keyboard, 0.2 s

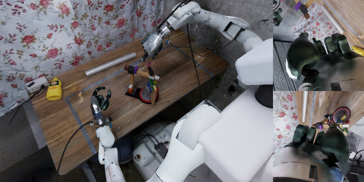R 71 673 724, -1 100 2, 94 1 35, 39, tips 40 -132 245, 41 -183 245, 37 -138 147, 59 -137 142, 72 -143 123. L -169 750 557, 52 -1 86, -85 8 51, 23, tips -32 154 230, -30 187 228, -9 153 138, 12 156 132, 27 165 118. Camera 1002, 0 81 59, 100 0 0

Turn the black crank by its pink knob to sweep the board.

R> f4 w2 k1 z2 L> a32 s2 q2 l11 z2
